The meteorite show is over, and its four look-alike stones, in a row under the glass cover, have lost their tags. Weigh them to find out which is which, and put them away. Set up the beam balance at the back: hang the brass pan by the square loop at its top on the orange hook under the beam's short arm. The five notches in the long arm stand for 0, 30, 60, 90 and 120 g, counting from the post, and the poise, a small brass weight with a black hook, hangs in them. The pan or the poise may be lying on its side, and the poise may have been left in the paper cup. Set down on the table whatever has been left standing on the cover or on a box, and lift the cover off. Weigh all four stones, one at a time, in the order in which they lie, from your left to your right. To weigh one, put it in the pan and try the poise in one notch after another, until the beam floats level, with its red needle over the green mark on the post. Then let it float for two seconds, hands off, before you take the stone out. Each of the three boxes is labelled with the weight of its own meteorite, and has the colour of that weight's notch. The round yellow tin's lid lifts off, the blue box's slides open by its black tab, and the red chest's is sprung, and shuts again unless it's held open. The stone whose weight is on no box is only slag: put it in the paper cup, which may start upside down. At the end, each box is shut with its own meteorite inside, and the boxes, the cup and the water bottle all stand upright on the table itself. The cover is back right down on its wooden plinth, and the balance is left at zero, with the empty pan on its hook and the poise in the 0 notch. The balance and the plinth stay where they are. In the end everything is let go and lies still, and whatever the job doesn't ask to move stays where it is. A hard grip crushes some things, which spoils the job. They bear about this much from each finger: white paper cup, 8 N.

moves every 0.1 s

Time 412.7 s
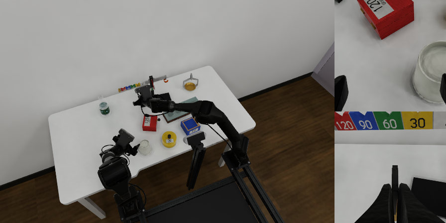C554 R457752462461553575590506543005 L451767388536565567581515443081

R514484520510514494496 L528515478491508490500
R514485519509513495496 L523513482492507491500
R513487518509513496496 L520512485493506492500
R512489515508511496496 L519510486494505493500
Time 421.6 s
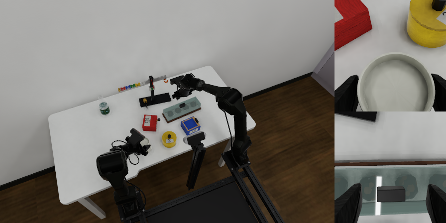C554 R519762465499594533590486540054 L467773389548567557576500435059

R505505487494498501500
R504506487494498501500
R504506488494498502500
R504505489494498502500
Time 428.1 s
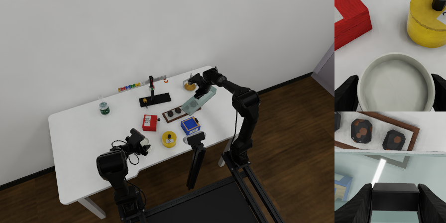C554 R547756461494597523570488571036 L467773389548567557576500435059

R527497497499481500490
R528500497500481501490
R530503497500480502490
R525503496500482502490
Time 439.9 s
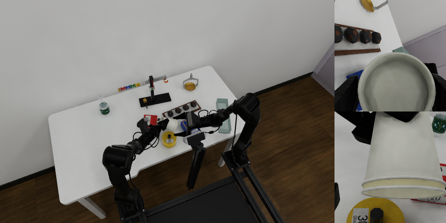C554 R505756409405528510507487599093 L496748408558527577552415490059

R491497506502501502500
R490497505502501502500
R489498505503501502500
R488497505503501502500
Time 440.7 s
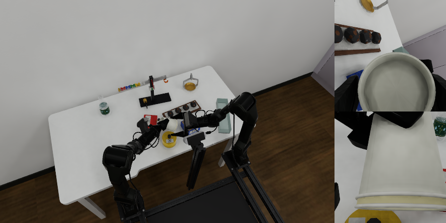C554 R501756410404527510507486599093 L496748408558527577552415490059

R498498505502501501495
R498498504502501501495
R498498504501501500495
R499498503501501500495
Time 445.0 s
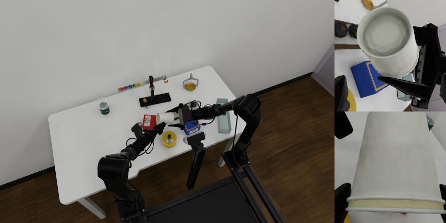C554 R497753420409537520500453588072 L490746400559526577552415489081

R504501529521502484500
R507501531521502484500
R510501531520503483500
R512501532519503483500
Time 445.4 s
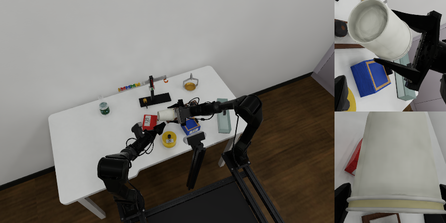C554 R500756429417548530491436576072 L490746400559526577552415489081

R515501534519504482500
R517501535518504482500
R520500536518504481500
R521499536517505481500
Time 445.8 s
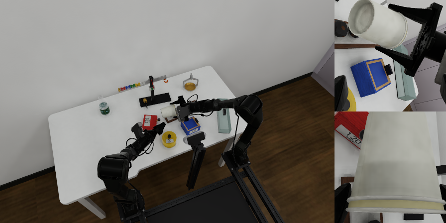C554 R505758438429557541477426564072 L490746400559526577552415489081

R524499537516505480500
R526499536515506480500
R528500536513506479500
R530501535512505477500
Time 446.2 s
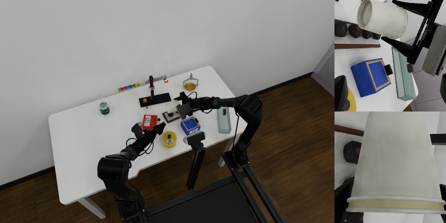C554 R512759448443563553463423552072 L490746400559526577552415489081

R532503533510505476500
R534505531508506476500
R535505530508507476500
R536504530508507476500
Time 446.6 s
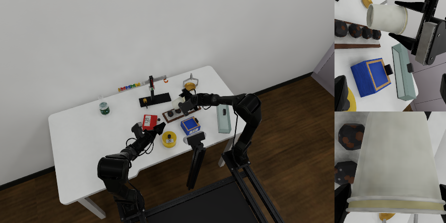C554 R523761457463569562447429547072 L490746400559526577552415489081

R538503529508506475500
R539502529507506475500
R539501527506506474500
R540501526505507474500
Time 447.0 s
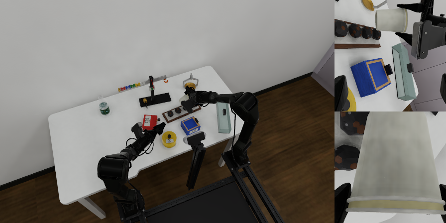C554 R534762465483572568433442545072 L490746400559526577552415489081

R541501525504507474500
R542502524504507474500
R542503523502507474500
R541504522502508474500
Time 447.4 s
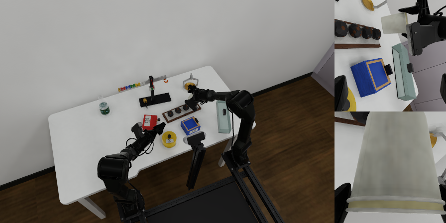C554 R546764472506571570422460548072 L490746400559526577552415489081

R541507522500508474500
R541509521499508474500
R538514518497507476500
R533516515496507479500
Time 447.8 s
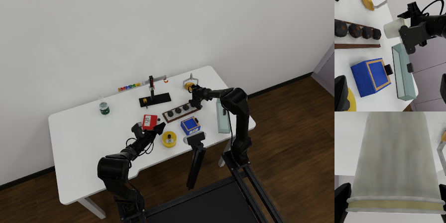C554 R558769478528569567418481554072 L490746400559526577552415489081

R527515512497506483500
R520514509498505487500
R515511507499503490500
R511509506499503493500
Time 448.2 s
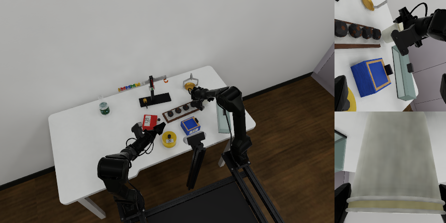C554 R563775480538568563418493557072 L490746400559526577552415489081

R510506505500503494500
R508505504500503495500
R507505503501502496500
R506505503501502497500
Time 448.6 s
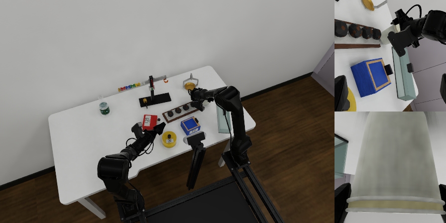C554 R564778481540567562418496557072 L490746400559526577552415489081

R506505502502502497500
R505506502501502498500
R505504501501502498500
R505503500500502498500
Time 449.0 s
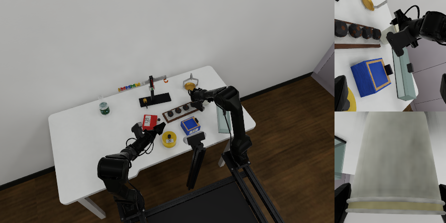C554 R565779481540566563418496557072 L490746400559526577552415489081

R505503500
R505503500
R505503500
R505503500
R504503499
R504503499
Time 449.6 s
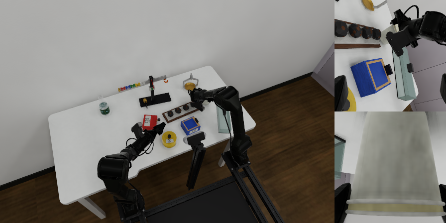C554 R565779482541566563418496557072 L490746400559526577552415489081

R504502498
R503502498
R502502498
R502502498
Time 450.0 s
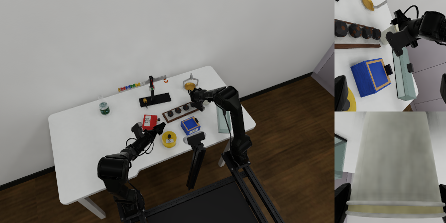C554 R565779482542565563418497558072 L490746400559526577552415489081

R501502498
R501502499
R501502499
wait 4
R500501499500500500522
R500501499500500500522
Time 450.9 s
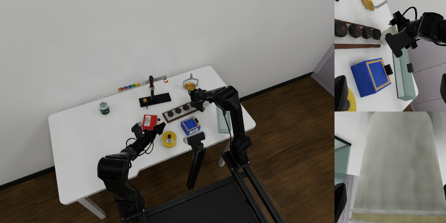C554 R567781481543566561419499559087 L490746400559526577552415489081

R498497501501500500512
R495491504503499501500
R495491504503499502500
R496491504503499501500
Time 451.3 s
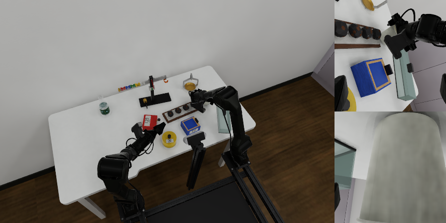C554 R567782480544566560419500559093 L490746400559526577552415489081

R496492504
R490484495
R484477485501500501500
R479476475503501507500
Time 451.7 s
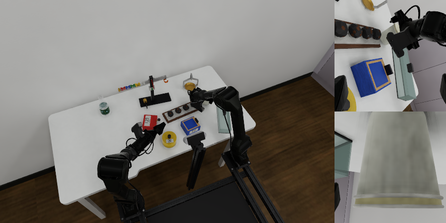C554 R564777479542565563419496559093 L490746400559526577552415489081

R478482469505502513500
R482490474506505518500
R486496481507507521500
R487500488507509522500
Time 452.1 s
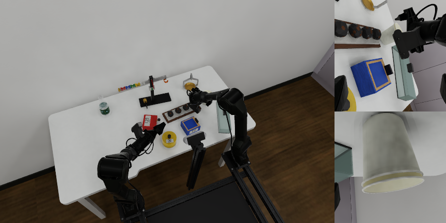C554 R557771473534567566425476562093 L490746400559526577552415489081

R488501492507510523500
R488501495506511523500
R489502497506511522500
R490502498505512522500
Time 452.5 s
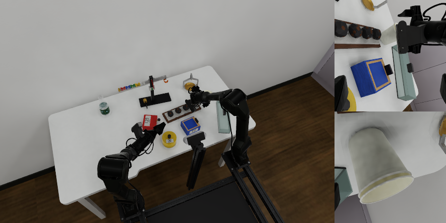C554 R553770472526567569441454567093 L490746400559526577552415489081

R491502499505513522500
R491501501505513522500
R491501502504513522500
R492501504504513523500
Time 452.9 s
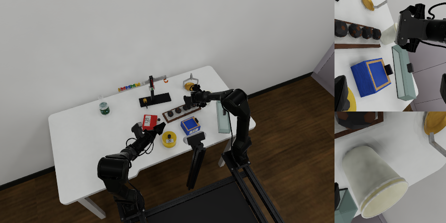C554 R550770473521568570463439570093 L490746400559526577552415489081

R491500505504514523500
R491499507504514523500
R490498507504514523500
R490497508504514523500
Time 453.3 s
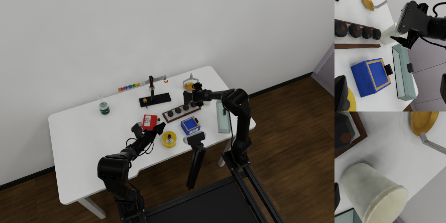C554 R547769476516569571489430570093 L490746400559526577552415489081

R490496509504515523500
R490496510504515523495
R491496511504515523495
R491497511504514523495
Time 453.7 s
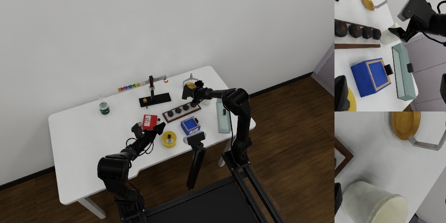C554 R545767479513568572518427566088 L490746400559526577552415489081

R491497511503514523495
R491497512503514523495
R491497512503514523495
R491498512502514523495
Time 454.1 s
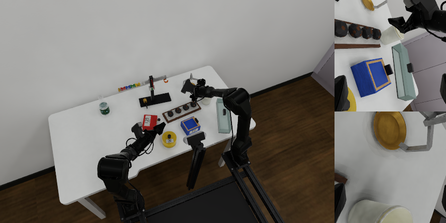C554 R544764484509567574545431557081 L490746400559526577552415489081

R492499513501514523495
R492499514501513523495
R492501514501514523495
R492502514500514522495
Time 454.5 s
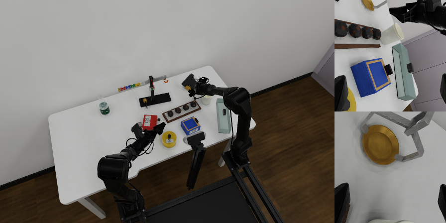C554 R542762488505566575568443545074 L490746400559526577552415489081

R493501514500514522495
R493501515500513522495
R494501515500514523495
R494502516500514523495
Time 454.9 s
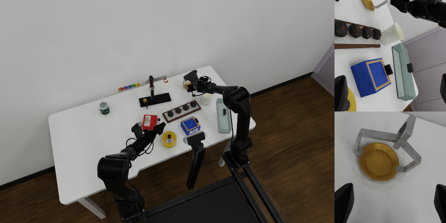C554 R542760494502565576586460532067 L490746400559526577552415489081

R494502516500513522495
R495503511499509516495
R495503510499507513495
R495504510499506511495
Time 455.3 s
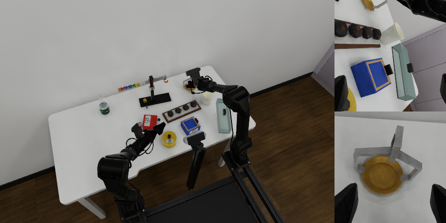C554 R541759498500565576595476521060 L490746400559526577552415489081

R496505510499506512495
R496505509499505511495
R496506509499505511495
R496506509499505510495
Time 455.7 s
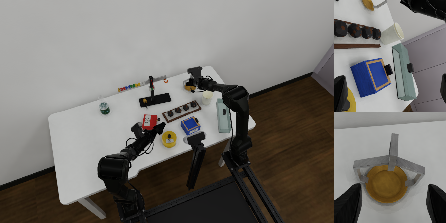C554 R541759501498564576598487513053 L490746400559526577552415489081

R496507508499504509495
R497506506499502506495
R497505503499500503495
R497504502499499501495
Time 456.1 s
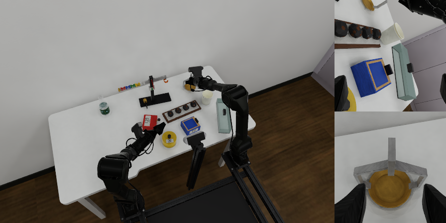C554 R541760502497564576599493510046 L490746400559526577552415489081

R497504501499499501495
R497505501499499501495
R498505501499499500495
R498504500500499500495
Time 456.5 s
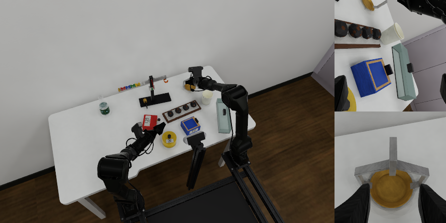C554 R541761502497565576599494510039 L490746400559526577552415489081

R498503500500499500495
R499501500500500500495
R500501500500500500495
R500501500500500500495
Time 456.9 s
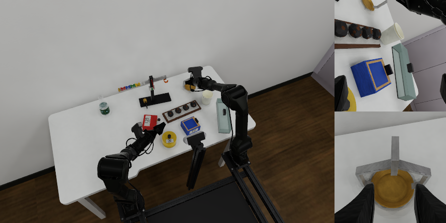C554 R540761502496565576599494510032 L490746400559526577552415489081

hold
hold
hold
hold
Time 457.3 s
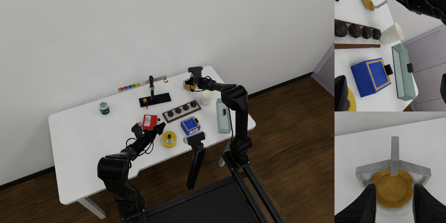C554 R540761502496565576599494510030 L490746400559526577552415489081

R499506507
R498512513
R498513515
R498511514
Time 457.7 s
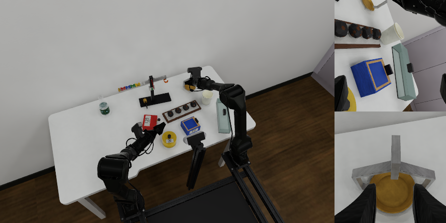C554 R540765506496565576599493511030 L490746400559526577552415489081

R498507513
R498505511
R499504510
R499504509
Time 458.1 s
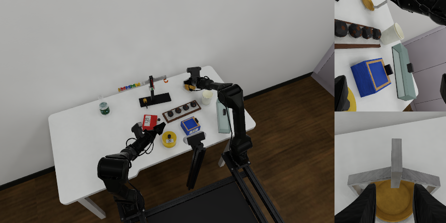C554 R540768509496565576599494510030 L490746400559526577552415489081

R499503508
R499503508
R499503507
R499501505
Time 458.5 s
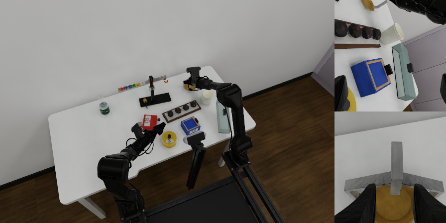C554 R539770511496565576599494510030 L490746400559526577552415489081

R500499503
R500498502
R500497502
R500497502
R500497502
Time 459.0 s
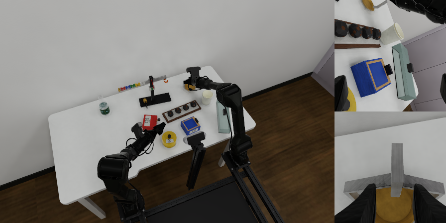C554 R539770511496565576599494510030 L490746400559526577552415489081

R500498501
hold
R500500500500500500471
R500500500500500500471
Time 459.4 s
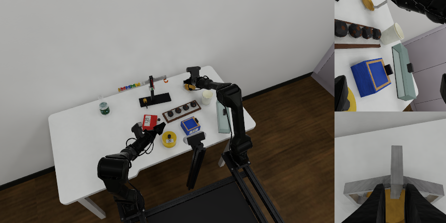C554 R539769511496565576599494510012 L490746400559526577552415489081

R500500500500500500485
R500500500500500500494
R500500500500500500494
R500500500500500500494
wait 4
R500489500
R500479500
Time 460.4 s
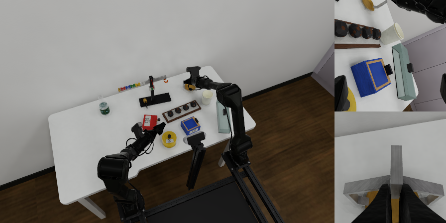C554 R539769511496566575599493511008 L490746400559526577552415489081

R491467497502500501494
R483455493504500502494
R473457486505499502494
R464464478504497501494
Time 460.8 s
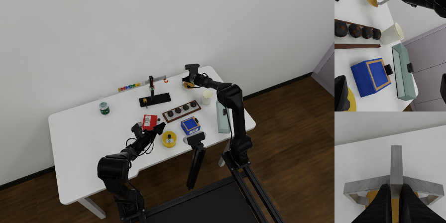C554 R535762509496565576599494510008 L490746400559526577552415489081

R463473474502496501494
R465481472501496500494
R467485471500497501494
R469488471500497501494
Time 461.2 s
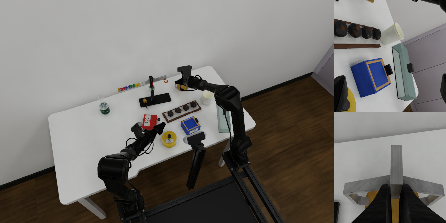C554 R523759501493566575598492516008 L490746400559526577552415489081

R469490472500497500494
R472490476
R476489480501498500494
R479488485
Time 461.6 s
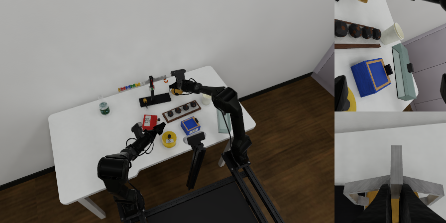C554 R514759493491567574598492519008 L490746400559526577552415489081

R483488490
R485489494
R487490497502500501494
R488492499
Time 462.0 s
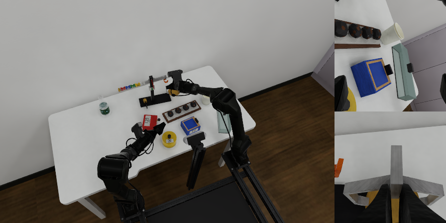C554 R509758491490566574598492520008 L490746400559526577552415489081

R489492499502499501494
R489492498
R489493498
R490493498
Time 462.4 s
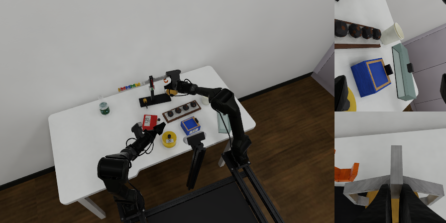C554 R506757491489566574598493520008 L490746400559526577552415489081

R493493498
R496493499
R497493499
R497493499
